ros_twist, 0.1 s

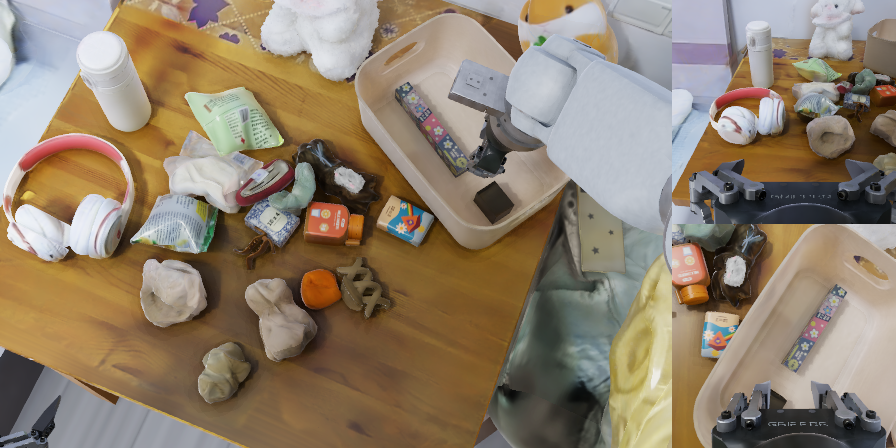R 639 -174 134, 24 11 -96, 92 -33 19, 41. L 302 347 188, 79 -20 -58, -24 -97 0, 102. Camera 148 -17 1156, 35 2 -94, 5 -100 0

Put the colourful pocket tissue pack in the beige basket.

right_twist: {linear: {x: -0.061, y: 0.036, z: 0.042}, angular: {x: -0.23, y: -0.05, z: 0.63}}
right_gripper: {position: 0.050}
left_twist: {linear: {x: 0.000, y: 0.000, z: 0.000}, angular: {x: 0.00, y: 0.00, z: 0.00}}
left_gripper: {position: 0.102}
